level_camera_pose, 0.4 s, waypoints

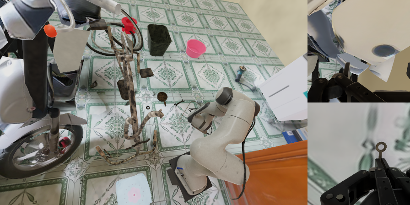R 632 1201 467, 4 100 5, -85 1 53, 4. L -786 389 -22, -16 89 43, -94 0 -35, 87. Camera 1218, 16 86 49, 98 -19 0
R658800367504600505415501553004 L303597245484589543406500465087

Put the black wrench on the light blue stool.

R657800367502600503416500554026
